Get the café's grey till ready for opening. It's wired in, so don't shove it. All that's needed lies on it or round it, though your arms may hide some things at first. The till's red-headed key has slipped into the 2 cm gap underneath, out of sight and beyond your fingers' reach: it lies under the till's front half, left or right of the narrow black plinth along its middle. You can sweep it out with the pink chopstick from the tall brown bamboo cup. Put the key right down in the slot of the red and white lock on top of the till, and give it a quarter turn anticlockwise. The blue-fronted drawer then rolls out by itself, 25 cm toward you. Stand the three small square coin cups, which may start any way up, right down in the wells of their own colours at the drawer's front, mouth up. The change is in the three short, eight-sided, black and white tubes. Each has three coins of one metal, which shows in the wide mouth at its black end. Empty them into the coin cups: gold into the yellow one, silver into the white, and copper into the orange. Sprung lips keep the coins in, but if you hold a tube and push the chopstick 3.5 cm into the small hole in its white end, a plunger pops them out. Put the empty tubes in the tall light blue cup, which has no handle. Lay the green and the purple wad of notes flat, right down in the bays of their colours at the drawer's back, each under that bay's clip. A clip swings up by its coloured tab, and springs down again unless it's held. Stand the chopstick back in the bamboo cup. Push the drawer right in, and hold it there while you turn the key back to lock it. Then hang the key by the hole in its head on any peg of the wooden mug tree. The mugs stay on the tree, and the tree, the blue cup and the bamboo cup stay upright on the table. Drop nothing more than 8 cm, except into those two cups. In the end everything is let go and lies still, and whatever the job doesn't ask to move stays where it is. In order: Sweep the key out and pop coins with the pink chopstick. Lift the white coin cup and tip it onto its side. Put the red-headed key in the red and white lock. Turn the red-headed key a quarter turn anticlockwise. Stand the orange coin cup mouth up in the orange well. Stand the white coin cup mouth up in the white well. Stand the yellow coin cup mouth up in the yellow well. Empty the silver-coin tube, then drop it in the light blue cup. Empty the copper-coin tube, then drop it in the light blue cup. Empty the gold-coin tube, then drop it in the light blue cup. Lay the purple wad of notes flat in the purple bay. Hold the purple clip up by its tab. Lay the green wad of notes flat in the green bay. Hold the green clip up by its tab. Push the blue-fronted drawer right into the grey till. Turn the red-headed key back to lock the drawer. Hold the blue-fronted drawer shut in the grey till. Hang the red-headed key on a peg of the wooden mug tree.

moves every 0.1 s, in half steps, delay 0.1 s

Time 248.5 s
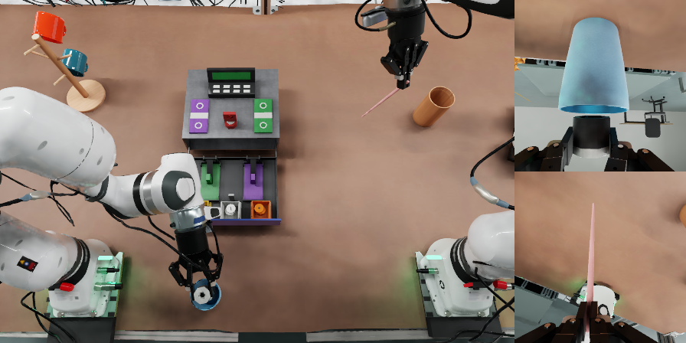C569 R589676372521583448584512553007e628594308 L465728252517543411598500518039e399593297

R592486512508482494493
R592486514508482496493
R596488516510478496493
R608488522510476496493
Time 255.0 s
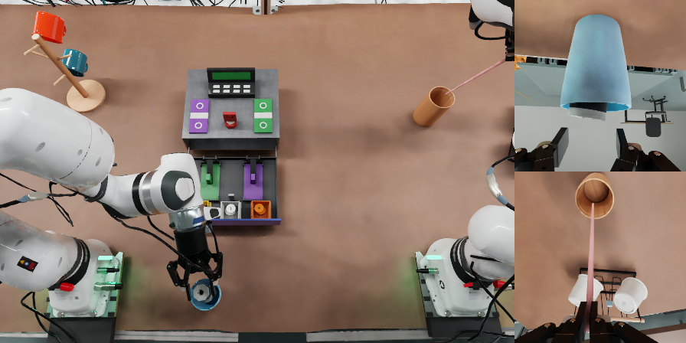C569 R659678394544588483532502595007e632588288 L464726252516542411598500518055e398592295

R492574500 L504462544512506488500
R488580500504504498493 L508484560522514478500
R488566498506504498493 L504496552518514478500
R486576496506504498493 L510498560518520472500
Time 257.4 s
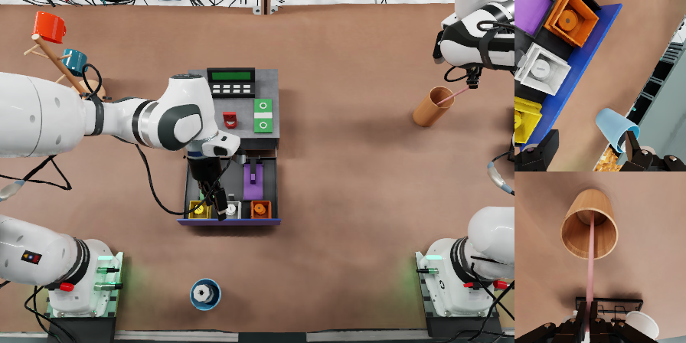C569 R655709395544588484533500594007e636591300 L472718305511579439547442434074e391589288

L504506592526546470500
L502506590526548470500
L500508590526548472500
L498508590524550474500
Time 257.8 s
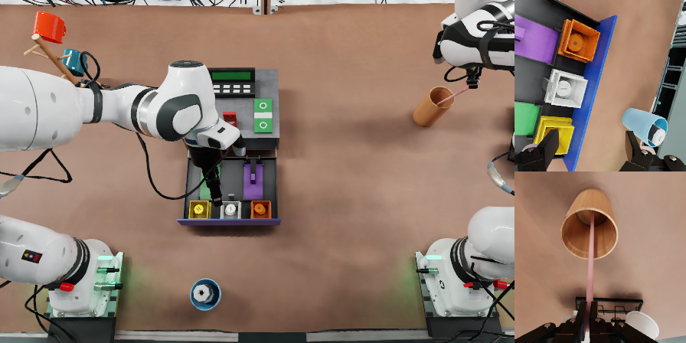C569 R655709395544588484533500594007e636591300 L471718315510585448523447418074e391589288

L498508590524550474500
L498506590524550476500
L496508588524550476500
L494508588524552478500
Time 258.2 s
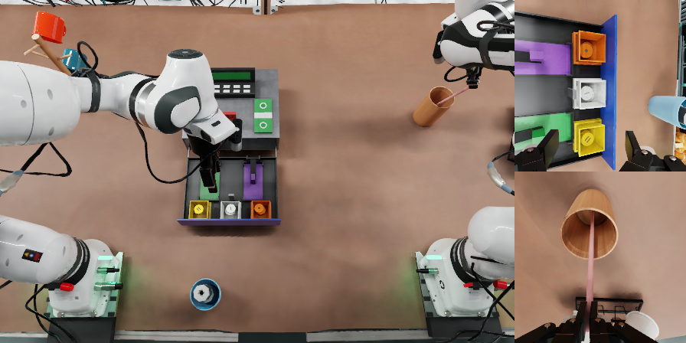C569 R655709395544588484533500594007e636591300 L470717325508589456497456410074e390589289

L492508588524552478500
L490508588524554480500
L488508586524554482500
L486506586524554484500
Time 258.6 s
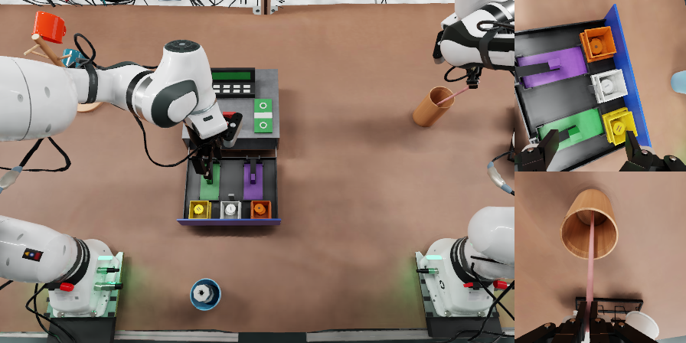C569 R655709395544588484533500594007e636591300 L469717335507593465470468410074e390589289

L486506584524554486500
L484506584524556486500
L482506584524556488500
L480506582524556488500
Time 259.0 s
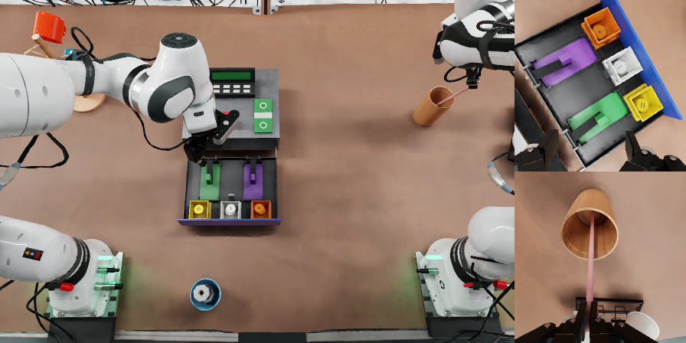C569 R655709395544588484533501594007e636591301 L466717345505597474446481418074e389589290

L478504582522556490500
L474506580522556492500
L472506578522558494500
L470506576524558496500
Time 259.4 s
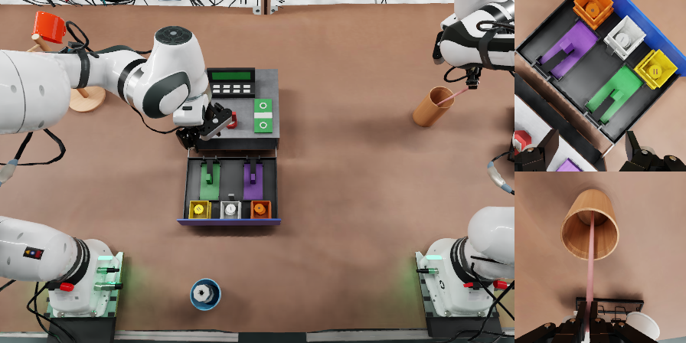C569 R655709395544588484533501594007e636591301 L463716354504599484426492434074e389589290

L470508574524558496500
L466508572522558498500
L462510570522558500500
L460510570522558502500
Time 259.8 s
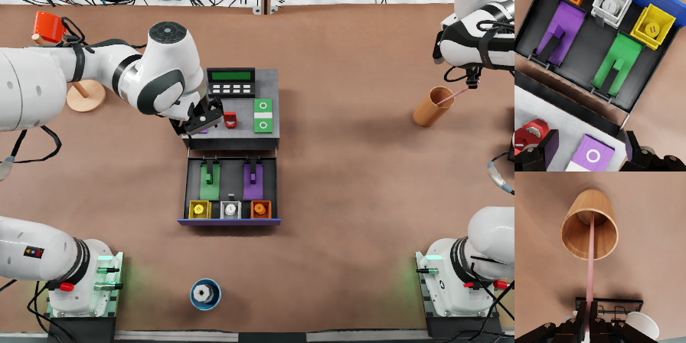C569 R655709395544588484533501594007e636591301 L459716363502600494410499456074e388589290

L460510570522558502500
L460512568522558502500
L462516566522556504500
L470516550516542502500
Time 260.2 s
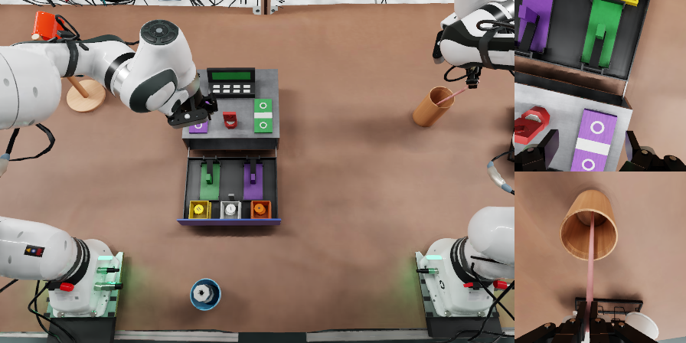C569 R655709396544588484533501594007e636591301 L454716372500600504402501481074e387589290

L484528534510530502500
L494536522506520502500
L500540518504516500500
L506544518502512500500
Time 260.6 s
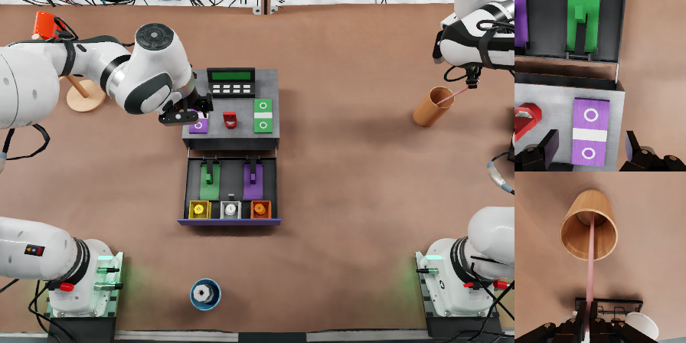C569 R655709396544588484533501594007e636591301 L451717375499600509400500493074e387589290

L510546518502510498500
L514548520500510498500
L516552520500508498500
L516552520500508498500
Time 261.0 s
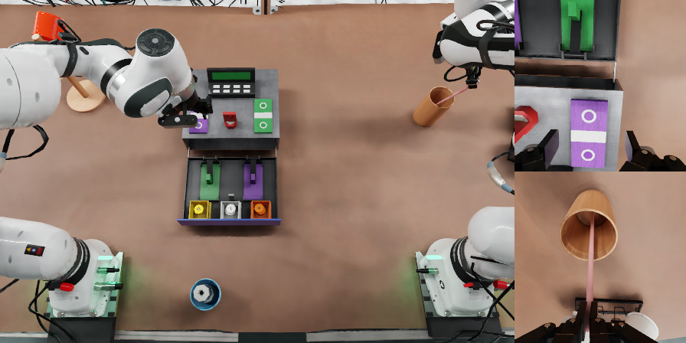C569 R655709396544588484533501594007e636591301 L451719376498599511400499497074e387589291

L516550518498506496500
L516544516498504496500
L512536518
L512532518
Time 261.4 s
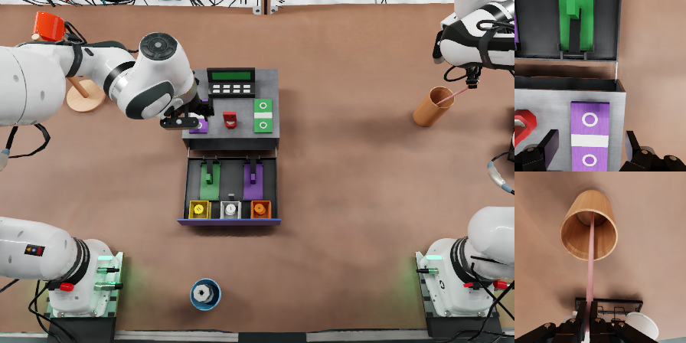C569 R655709396544588484533501594007e636591301 L451722376499599511400499498074e388589293

L510530518
L510530518
L510530518
L510530514
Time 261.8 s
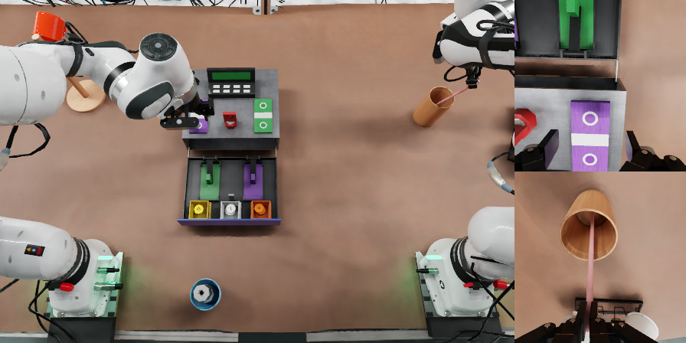C569 R655709396544588484533501594007e636591301 L451722377499599511400499498074e388590294

L510526508
L510518504
L510508502
L506500500
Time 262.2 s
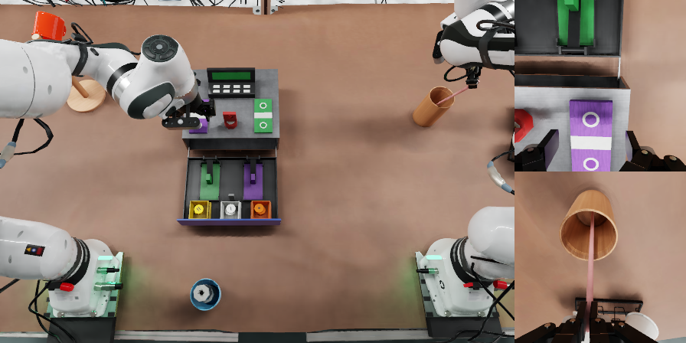C569 R655709396544588484533501594007e636591301 L452726378500599510400500499074e388591298

L502494498
L498492496
L496494496
L494494496
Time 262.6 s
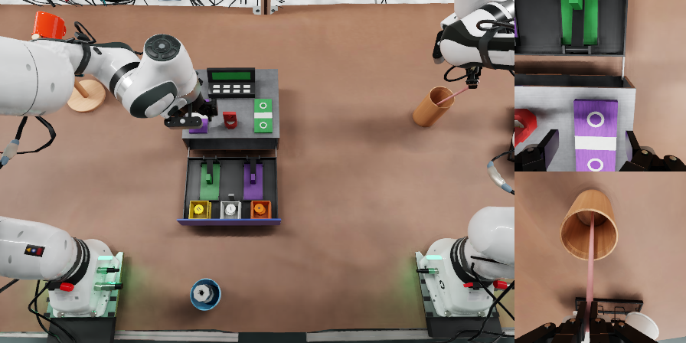C569 R655709396544588484533501594007e636591301 L454726378501600510400501499074e388591299

L494494496
L492494498
L494494496
L494494496
L494494496
L494494496
L494496496
L496498496
L496502496
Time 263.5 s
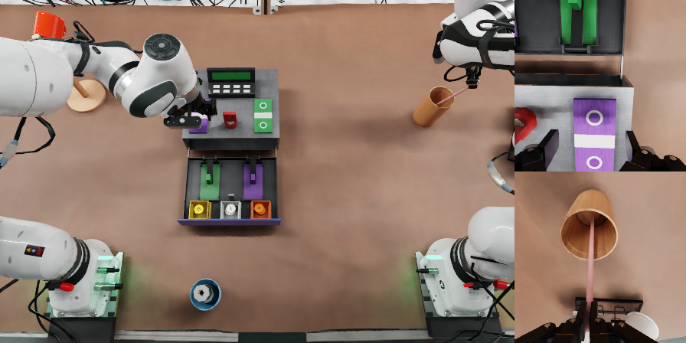C569 R655709396544588484533501594007e636591301 L453725379500599510400500499074e388591299

L498502496
L500502496
L500502498
hold
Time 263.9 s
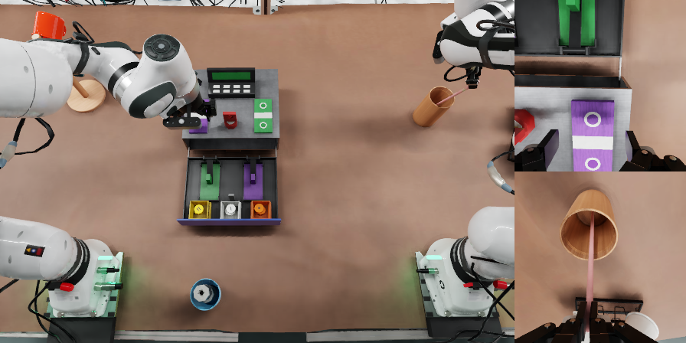C569 R655709396544588484533501594007e636591301 L452725378500599510400500499074e388591298

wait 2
R500500500500500500529 L502518502
R500500500500500500529 L502536502
R490472504500500500529 L502540504
R480444506500500500518 L506540506
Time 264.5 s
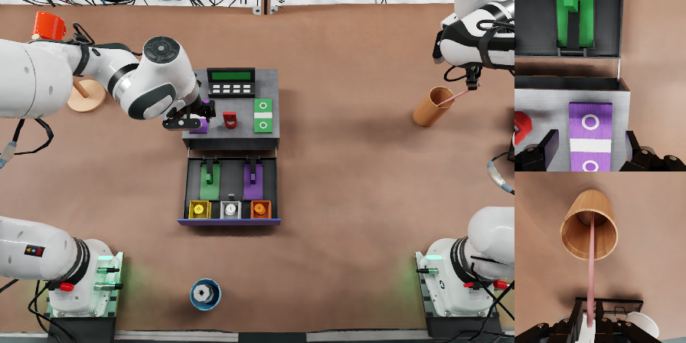C569 R655709396544588484533501594024e636591301 L452726377499599510400499499074e388591298

R470422510500498500506 L512538508
R446440500502488500500 L514536510
R424468486502478498500 L514534510
R410496472502472498500 L514534510
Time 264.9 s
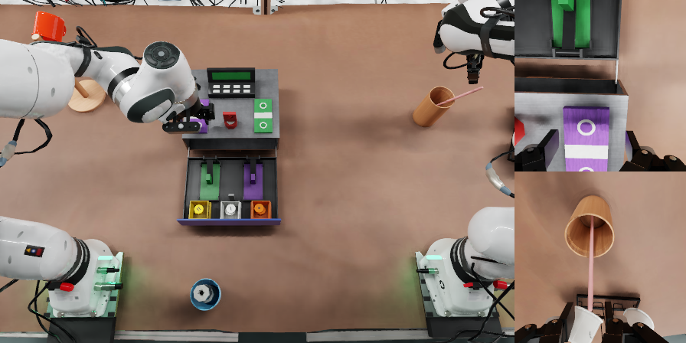C569 R650701398543589484532502595036e634591299 L451729377499599511400499498074e388591300

R426508468500476498500 L514532510
R430514464502476498500 L514528510
R432516466502472500500 L516524510
R424518466504470500500 L516522510
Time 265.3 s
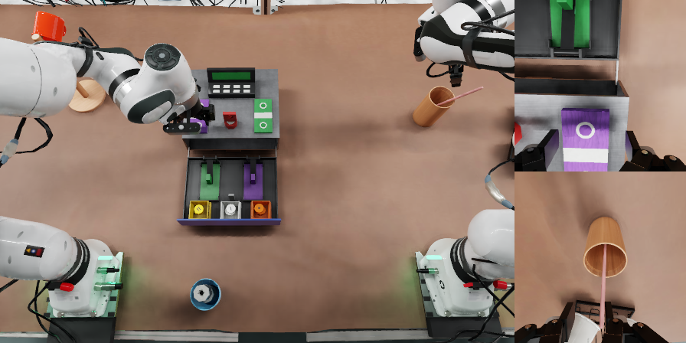C569 R637702395545589488520503598036e632590297 L451730377499599511400499498074e388592301

R436514470504474500500 L514522510
R434512468506474500500 L514522510
R430512468506472500500 L514520510
R422516464504468500500 L512514510
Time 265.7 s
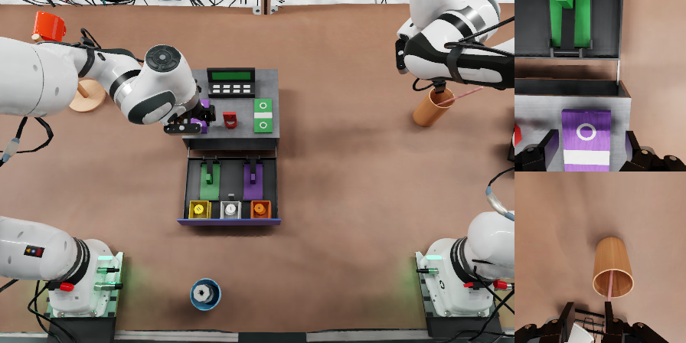C569 R626705392546589493507504600036e629589294 L451732377499599511400499499074e389592302

R436512468504472500500 L510506508
R434512468504472500500 L506500506
R432514468506472502500 L502496502
R424516466506468502500 L498494500
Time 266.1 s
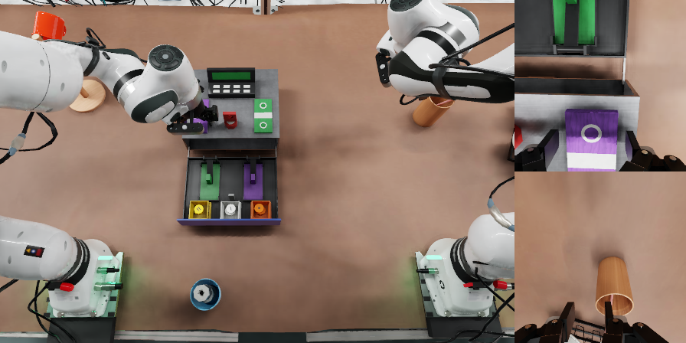C569 R614707388546589499494504600036e627589292 L453734378500600510400501499074e389594305

R440512468506474500500 L496494498
R438512466504472500500 L496496498
R434512468504470500500 L496496498
R426514468506468500500 L496496498
